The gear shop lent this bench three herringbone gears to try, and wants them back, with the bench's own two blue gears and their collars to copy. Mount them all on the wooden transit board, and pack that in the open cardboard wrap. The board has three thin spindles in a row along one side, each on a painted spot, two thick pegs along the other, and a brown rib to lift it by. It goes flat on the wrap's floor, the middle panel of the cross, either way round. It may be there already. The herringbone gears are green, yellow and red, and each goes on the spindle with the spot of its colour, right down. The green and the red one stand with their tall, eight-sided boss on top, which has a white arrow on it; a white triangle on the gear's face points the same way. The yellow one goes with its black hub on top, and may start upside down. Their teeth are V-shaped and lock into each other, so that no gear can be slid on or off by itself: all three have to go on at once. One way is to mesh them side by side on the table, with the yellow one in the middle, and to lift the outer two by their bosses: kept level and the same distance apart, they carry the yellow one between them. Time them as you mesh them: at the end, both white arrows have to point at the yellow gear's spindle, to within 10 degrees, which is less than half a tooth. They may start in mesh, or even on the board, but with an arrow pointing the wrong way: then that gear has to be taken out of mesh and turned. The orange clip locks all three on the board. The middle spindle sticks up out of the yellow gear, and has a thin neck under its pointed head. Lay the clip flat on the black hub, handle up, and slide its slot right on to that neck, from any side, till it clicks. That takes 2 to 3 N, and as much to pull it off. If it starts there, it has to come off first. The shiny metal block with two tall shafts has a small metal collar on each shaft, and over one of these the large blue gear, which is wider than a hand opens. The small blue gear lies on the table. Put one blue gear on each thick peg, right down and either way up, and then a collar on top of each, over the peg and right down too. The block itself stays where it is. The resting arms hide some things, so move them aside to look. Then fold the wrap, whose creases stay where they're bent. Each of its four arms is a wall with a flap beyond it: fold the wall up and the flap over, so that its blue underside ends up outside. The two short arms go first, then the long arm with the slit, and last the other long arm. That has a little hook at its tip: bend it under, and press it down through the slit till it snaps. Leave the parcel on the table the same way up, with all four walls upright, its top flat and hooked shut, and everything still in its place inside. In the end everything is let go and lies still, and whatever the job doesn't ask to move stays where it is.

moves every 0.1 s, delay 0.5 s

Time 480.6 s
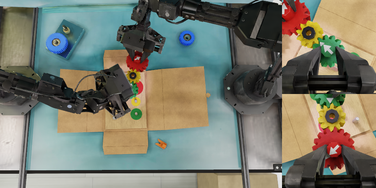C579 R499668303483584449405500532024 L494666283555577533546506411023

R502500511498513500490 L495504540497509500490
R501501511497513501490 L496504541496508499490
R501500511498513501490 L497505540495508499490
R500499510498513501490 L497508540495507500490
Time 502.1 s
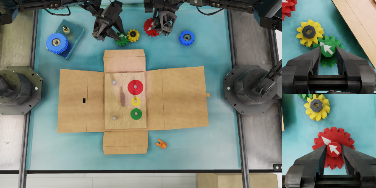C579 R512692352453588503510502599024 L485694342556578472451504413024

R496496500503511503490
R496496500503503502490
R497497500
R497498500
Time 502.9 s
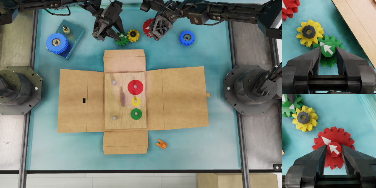C579 R511692353456586524548500588024 L485694342556578472451504413024

hold
hold
hold
R497505500500499499490
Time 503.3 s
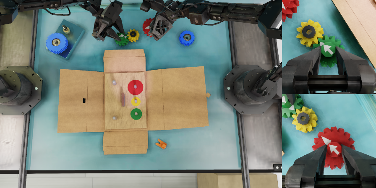C579 R511691353455586525548500588024 L485694342556578472451504413024

R495511500500498498490
R492515500
R491517500499498498490
R493514502
R495508502
R497505502
R498504502
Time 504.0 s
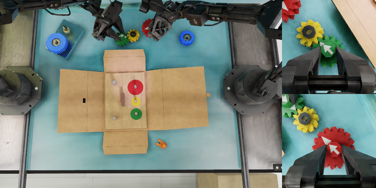C579 R510692352455586525547499588024 L485694342556578472451504413024

R498504502
R498504502
R497502502
R497503501
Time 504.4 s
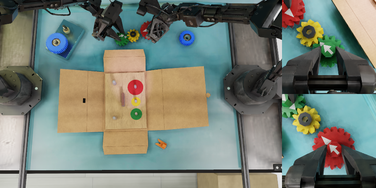C579 R508696352456587523546499589024 L485694342556578472451504413024

R498503500
R498502499
R498503498
R499503498
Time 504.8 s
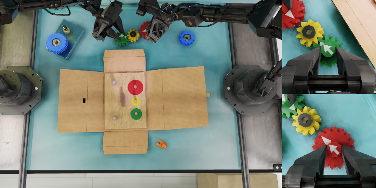C579 R508696352456587523546499589024 L485694342556578472451504413024

R499503498
R498502498
R498503497
R499502497
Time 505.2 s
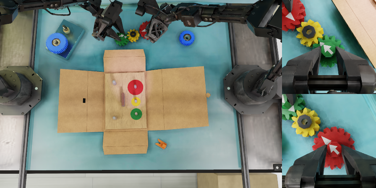C579 R507697352456587523546499589024 L485694342556578472451504413024

R498502497
R498502497
R498501497
R499502497
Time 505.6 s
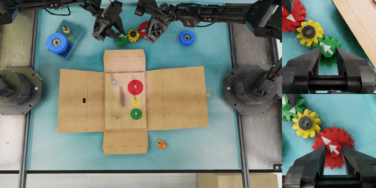C579 R506697352456586524545499589024 L485694342556578472451504413024

R499502497
R498501497
R498501497
R498501497 L501500500500497499490
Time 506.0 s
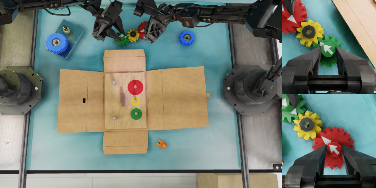C579 R506697352456586524546499589024 L485694342556578472451504413024

R499501498 L501501500500494499490
L501501500500495499490
hold
hold
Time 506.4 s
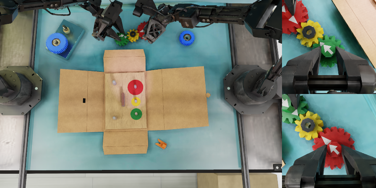C579 R505697352456586524545499589024 L485694342556578472451504413024

hold
hold
hold
L501498500
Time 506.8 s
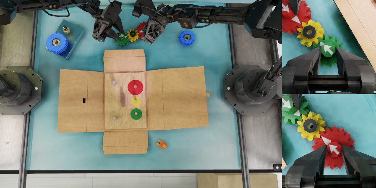C579 R504697351456587523545499589024 L485694342558577474455504411024

R500499499 L502496500
R500498499500499500490 L502495501
R500498499 L502495500
R500497500 L501496501
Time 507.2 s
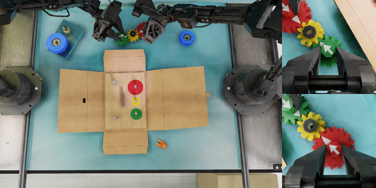C579 R504697351456587523546499589024 L485694342558577474455504411024

R499496500 L501494501
R500495501500499501490 L501494501500499499490
R499494501 L500493501
R500494501 L501492502
R499492502 L501492501
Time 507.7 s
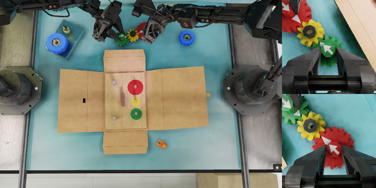C579 R504697351456587523546499589024 L485694342558578475456504410024

R500491503 L501492502
R499492502 L500491502
R496490498501499502490 L503489501
R493488495501498502490 L505486500499498497490
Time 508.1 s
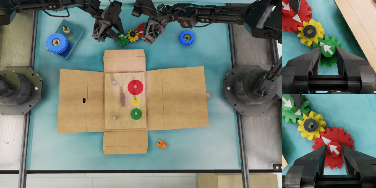C579 R504697351456587522545500589024 L485694342557578475456503410024

R491482492501498503490 L507480501499498496490
R490478492501498503490 L508476501499497496490
R491471493501499503490 L507469502500498496490
R491466494501499504490 L507464503501499496490
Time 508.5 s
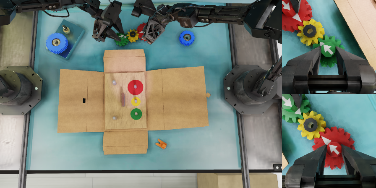C579 R504697351457587521545500589024 L485694342557578475456503410024

R491462495501498504490 L508461504502499496490
R491462496501498504490 L508459505502499495490
R491461496501499504490 L508458506503500495490
R491460496501499504490 L509458506503500495490
